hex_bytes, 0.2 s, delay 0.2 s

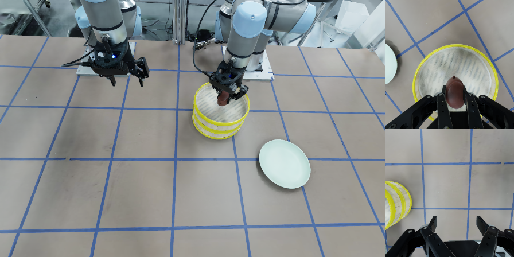R -186 490 442, 1 100 -1, -100 1 -2, 87. L 154 559 458, 0 100 -1, -86 0 52, 37. Camera 708, 5 87 50, 100 -6 0

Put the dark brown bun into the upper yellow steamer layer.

7FF80A7FE80080080000F7FD80486080080080094C
